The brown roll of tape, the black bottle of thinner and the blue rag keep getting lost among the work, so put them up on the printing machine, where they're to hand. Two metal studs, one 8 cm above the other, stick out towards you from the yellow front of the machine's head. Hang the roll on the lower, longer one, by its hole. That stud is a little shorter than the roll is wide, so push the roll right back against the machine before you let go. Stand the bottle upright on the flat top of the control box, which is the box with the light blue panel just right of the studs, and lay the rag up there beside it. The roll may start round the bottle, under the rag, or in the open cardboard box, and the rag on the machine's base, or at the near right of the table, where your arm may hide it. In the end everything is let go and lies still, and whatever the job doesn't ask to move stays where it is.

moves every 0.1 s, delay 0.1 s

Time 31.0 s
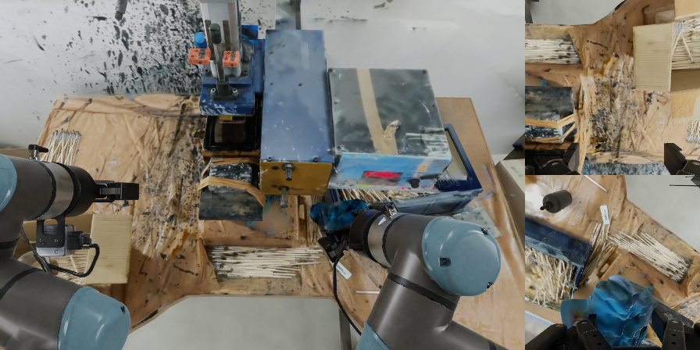C559 R532653319480585548415510448061 L427642331502589546400501502088

R506427491508503491490
R505424492511501491490
R505415493513499490490
R504408493516497489490
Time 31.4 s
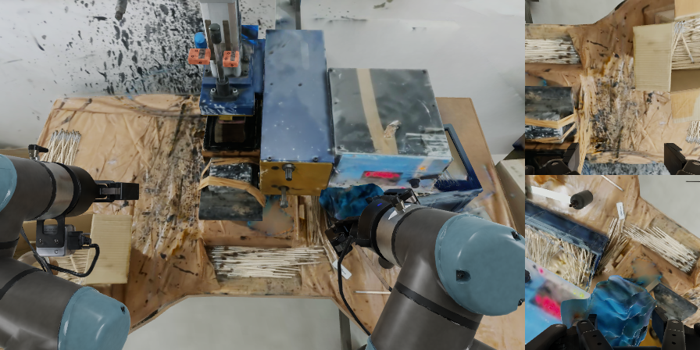C559 R534635317488582555415520451061 L427642331502589546400501502088

R504428495513497491490
R503426495514496491490
R502447496510497493490
R501463498507498495490
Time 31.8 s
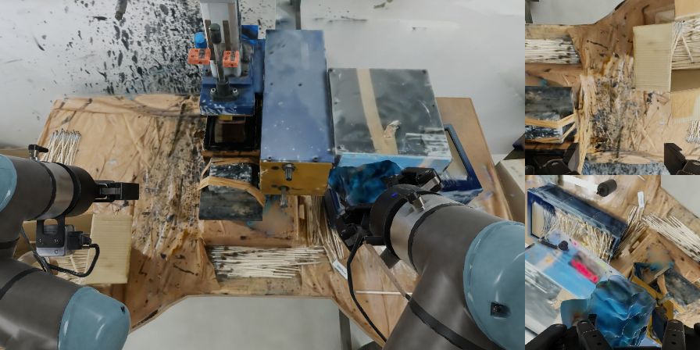C559 R535616315493576564419533452061 L427642331502589546400501502088

R501478499504499497490
R500489500
R500495500
R500498500
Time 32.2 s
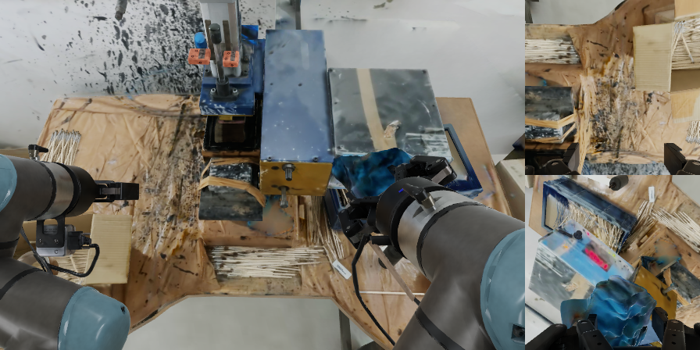C559 R535609315495574568420538453061 L427642331502589546400501502088

hold
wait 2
R504502514500500503490
R513506548501500511490
R524516591502501521490
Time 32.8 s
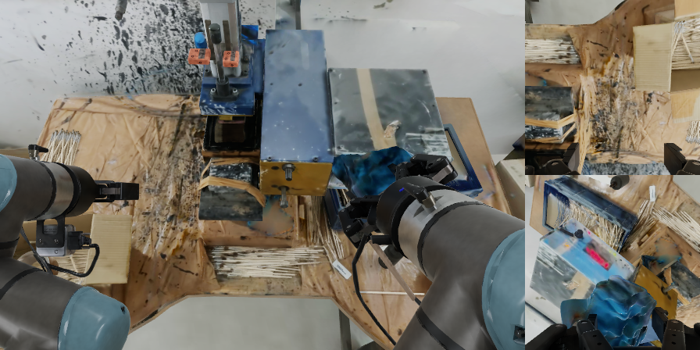C559 R535608316494573568420537453061 L427642331502589546400501502088

R534531630502501530490
R529529612502501526490
R532542621501501530490
R529549613501501529490
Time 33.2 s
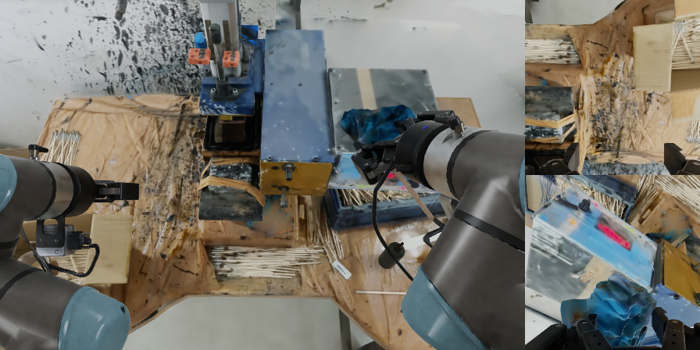C559 R542613340480569569414522454061 L427642331502589546400501502088

R524547596500501526490
R517537568500501519490
R510525541500500512490
R505515521500500507490
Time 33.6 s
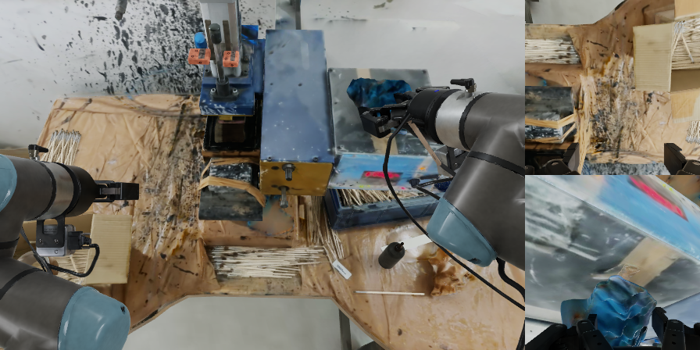C559 R548623364467563570411504455061 L427642331502589546400501502088

R503508510500500503490
R501505505
R501503502
R500502501
